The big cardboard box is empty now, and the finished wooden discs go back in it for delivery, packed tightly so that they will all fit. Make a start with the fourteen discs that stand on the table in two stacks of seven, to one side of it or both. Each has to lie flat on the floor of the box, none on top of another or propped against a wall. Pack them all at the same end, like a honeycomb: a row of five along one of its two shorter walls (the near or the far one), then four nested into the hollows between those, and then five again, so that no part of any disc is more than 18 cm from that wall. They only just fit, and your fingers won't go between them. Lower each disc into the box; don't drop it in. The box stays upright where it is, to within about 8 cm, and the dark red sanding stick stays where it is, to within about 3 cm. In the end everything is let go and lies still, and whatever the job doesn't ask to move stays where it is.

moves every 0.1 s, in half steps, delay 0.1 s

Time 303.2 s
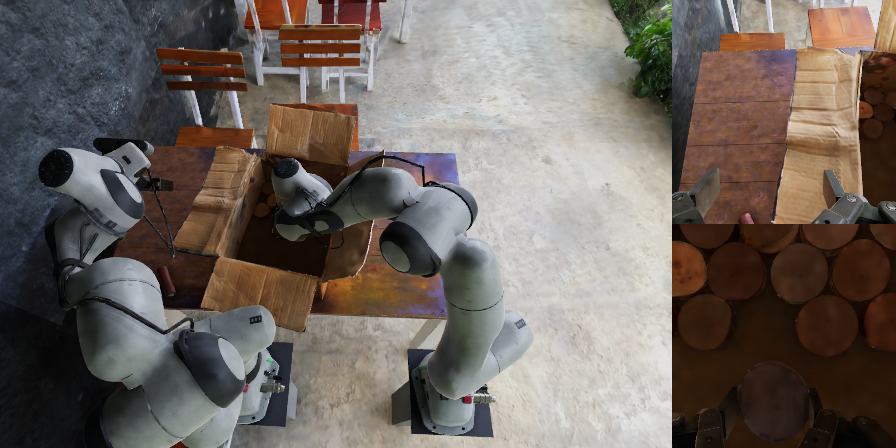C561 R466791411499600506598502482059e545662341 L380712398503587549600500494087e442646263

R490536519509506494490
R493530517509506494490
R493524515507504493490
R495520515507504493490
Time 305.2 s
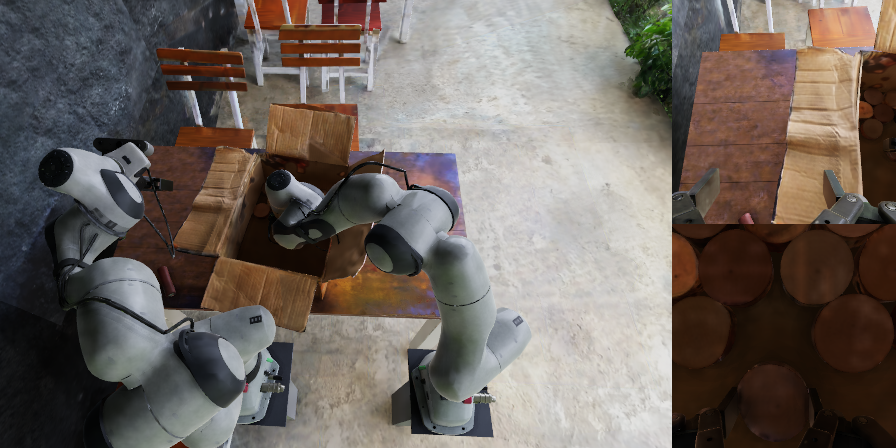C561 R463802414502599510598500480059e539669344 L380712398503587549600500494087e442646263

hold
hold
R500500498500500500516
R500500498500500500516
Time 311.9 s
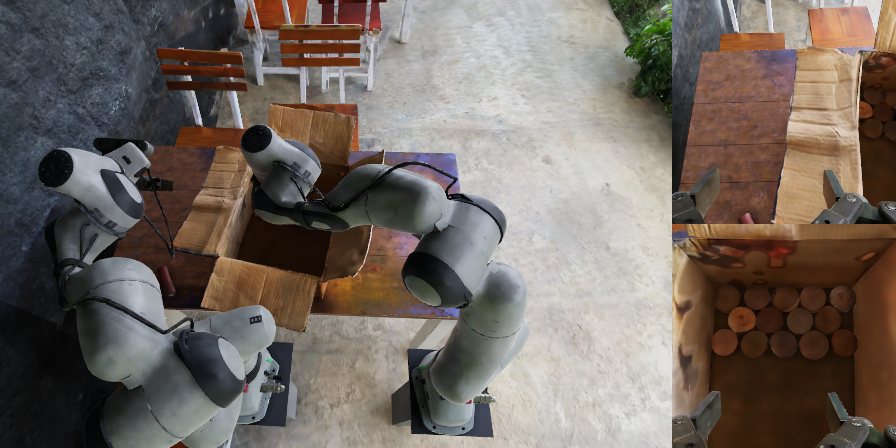C561 R462742412505597525598500480087e552648323 L380712398503587549600500494087e442646263

R504496501
R506496501
R504496501
R504496501
R504496501
R504498501
R504498501
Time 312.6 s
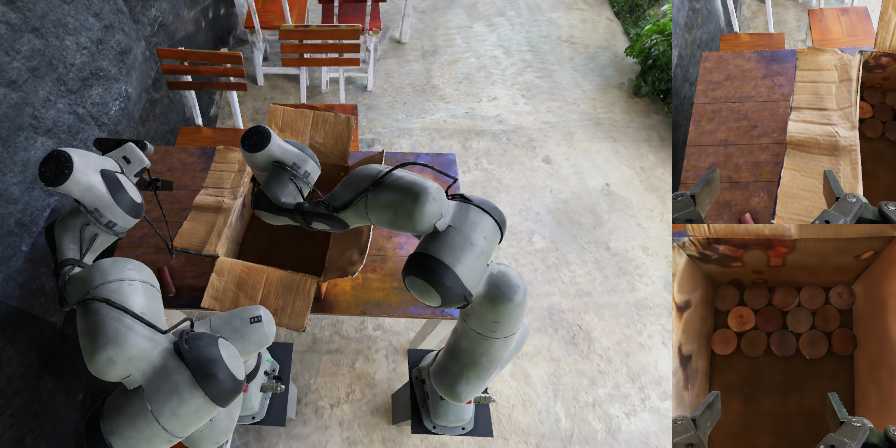C561 R462741412505597525598500480087e552647323 L380712398503587549600500494087e442646263

hold
hold
hold
hold
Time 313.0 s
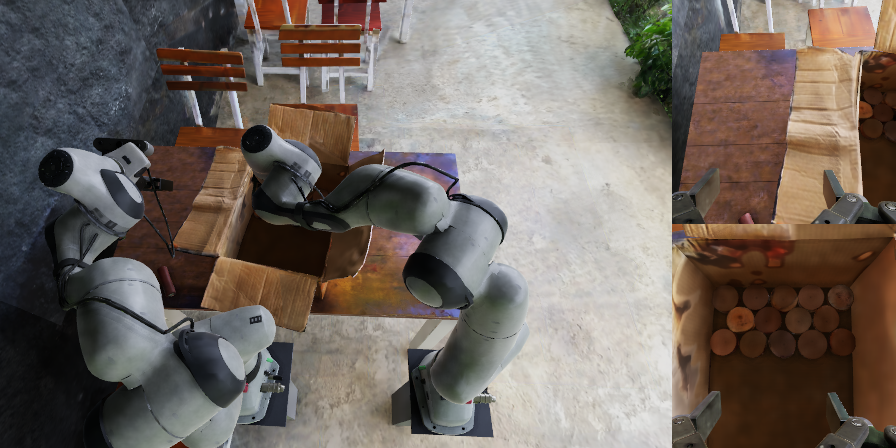C561 R463741412505597525598500480087e552647322 L380712398503587549600500494087e442646263

hold
hold
hold
hold
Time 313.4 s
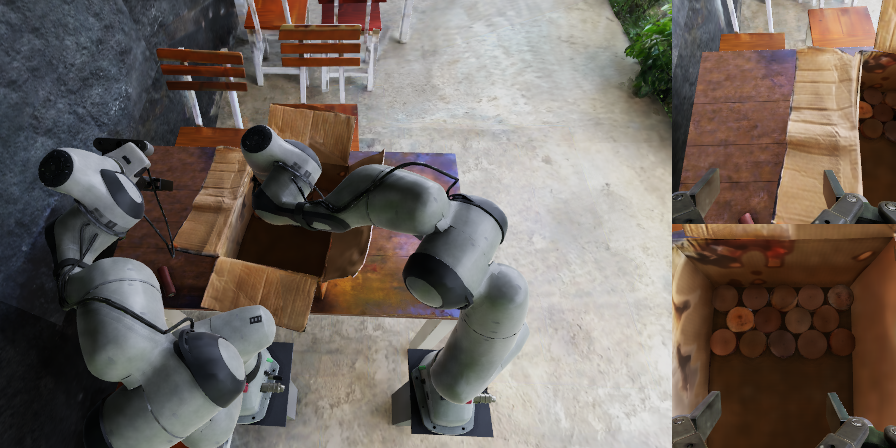C561 R463741412505597525598500480087e552647322 L380712398503587549600500494087e442646263

hold
hold
hold
hold
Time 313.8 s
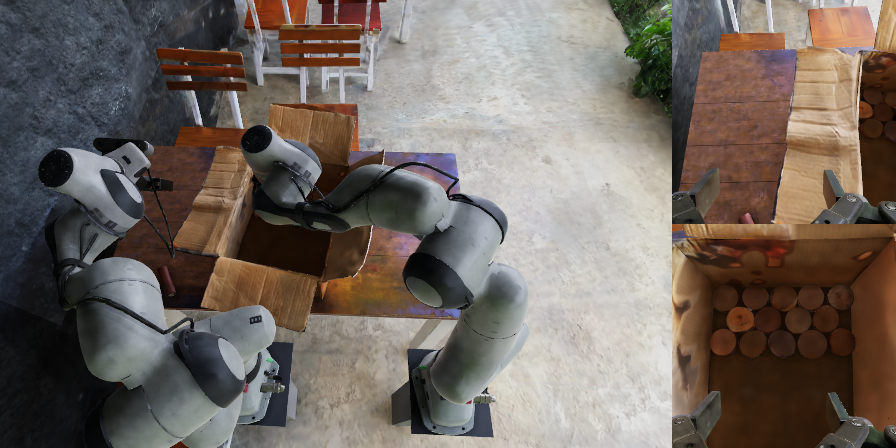C561 R463741412505597525598500480087e552647322 L380712398503587549600500494087e442646263

hold
hold
hold
hold
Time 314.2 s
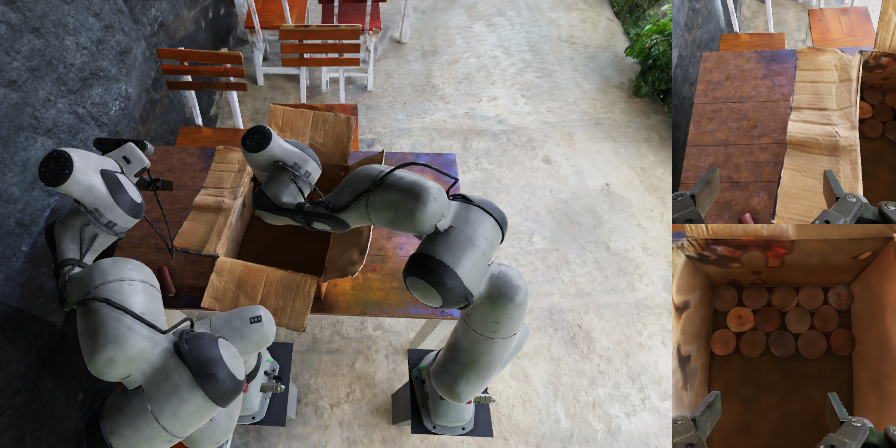C561 R463741412505597525598500480087e552647322 L380712398503587549600500494087e442646263

done
